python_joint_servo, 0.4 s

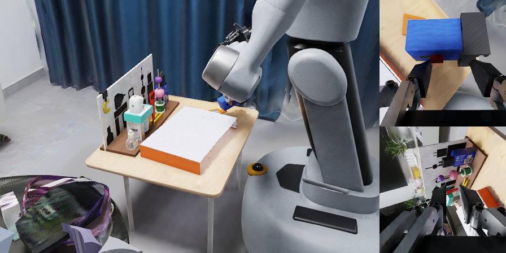R joints -93 28 15 92 136 -18 -21, 387 -310 210, 75 53 -40, -41 -10 -91, 19. L joints 35 -70 57 -91 -70 29 -25, 262 -171 85, 13 -59 -80, -67 -65 36, 52. Camera -54 1102 756, 32 -80 -51, -93 -36 -1
right.servo_j([-1.616, 0.496, 0.258, 1.604, 2.366, -0.313, -0.370])
right.gripper.move(0.019)
left.servo_j([0.606, -1.219, 0.987, -1.590, -1.220, 0.500, -0.437])
left.gripper.move(0.052)

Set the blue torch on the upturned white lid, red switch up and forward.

right.gripper.move(0.020)
left.servo_j([0.604, -1.190, 0.879, -1.625, -1.541, 0.490, -0.552])
left.gripper.move(0.011)
